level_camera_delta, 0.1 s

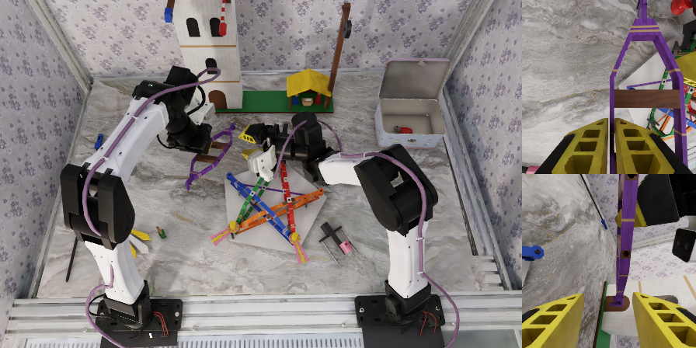R -57 825 547, -93 23 27, -11 -92 38, 46. L -164 804 519, 23 97 12, 94 -19 -29, 4. Camera 953, -2 87 49, 100 2 0

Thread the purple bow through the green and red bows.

R484490512501504503501 L500499502501500500496
